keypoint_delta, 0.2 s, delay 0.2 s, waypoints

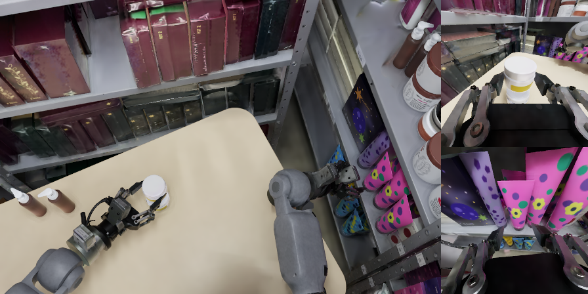R 399 1213 424, 77 57 28, 34 1 -94, 64. L -168 1083 351, 62 28 74, 77 0 -64, 60. Camera 1181, 0 92 40, 100 0 0

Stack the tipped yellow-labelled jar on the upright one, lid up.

R549547521503510483489510488 L500517499469500525531500473
